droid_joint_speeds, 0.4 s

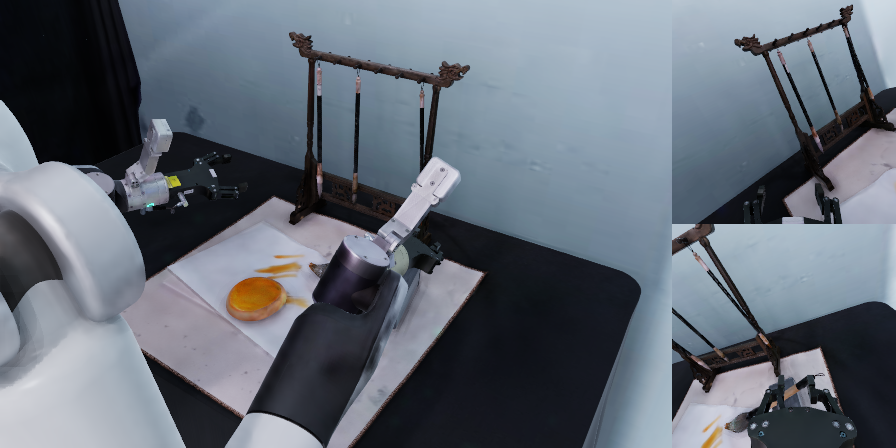R joints 4 20 -10 -106 47 30 -22, 559 -204 155, 93 14 -35, 2 -95 -32, 31. L joints -11 36 27 -81 -14 -8 1, 584 232 122, 95 -31 -8, -32 -86 -39, 69. Camera -110 -555 657, 67 52 -53, 61 -79 0

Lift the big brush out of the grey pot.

[0.09, -0.82, 0.48, -0.18, 0.80, 0.51, -1.05, 0.56, 0.00, 0.00, 0.00, 0.00, 0.00, 0.00, 0.00, 0.00]
